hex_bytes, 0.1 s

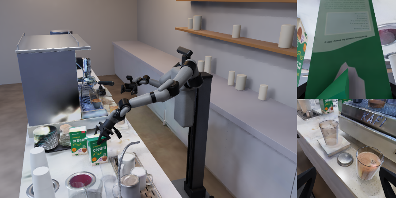R -176 704 2067, -37 28 -89, -92 0 38, 89. L -284 733 1339, -59 76 -29, 45 0 -89, 60. Base. Camera 873, 0 34 94, 100 0 0

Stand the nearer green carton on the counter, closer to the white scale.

80080080080080080000F8067F77FA7FB80280A701800800800
